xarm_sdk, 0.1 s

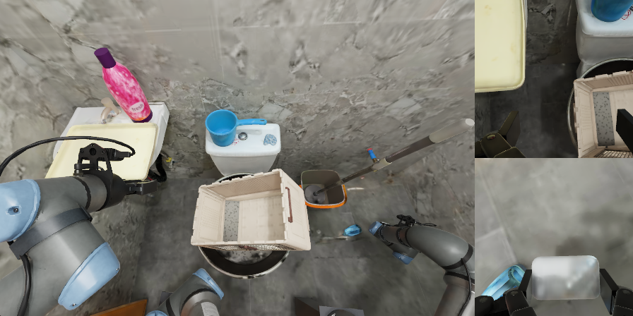R 479 -840 191, 35 -7 -93, -32 -95 -5, 64. L 379 368 1028, 49 -1 -87, 2 -100 3, 87. Camera 190 59 1538, 49 6 -87, 7 -100 -3
right.set_servo_cartesian([479.0, -839.7, 190.9, -176.9, -20.9, -20.0])
right.set_gripper_position(618)
left.set_servo_cartesian([378.7, 368.4, 1028.3, 178.3, -29.0, 1.7])
left.set_gripper_position(848)

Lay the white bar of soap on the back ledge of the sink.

right.set_servo_cartesian([471.0, -798.8, 252.8, -172.7, -22.4, -20.9])
right.set_gripper_position(222)
